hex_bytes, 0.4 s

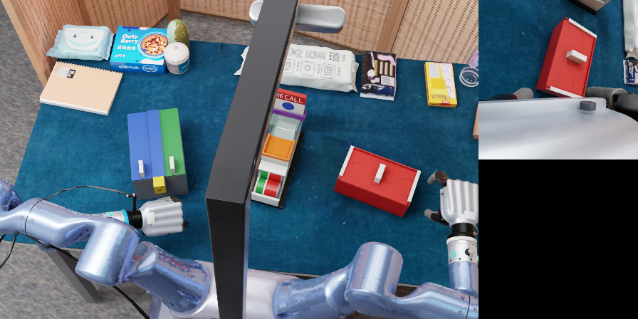R 441 1241 587, -42 78 47, 12 -46 88, 57, tips -23 68 136, -29 143 136, -29 83 76, -47 87 73, -63 88 64. L -179 1383 590, -2 98 21, 100 2 2, 18, tips 32 89 131, 37 127 130, 36 85 76, 53 87 71, 71 91 66. Camera 1463, 0 87 48, 100 0 0

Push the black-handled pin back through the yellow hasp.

8008008008008008005B38008008008008008008008008008008008008008008008D178A7858288E16A2FFF800800800800800800800800800800800800800800800
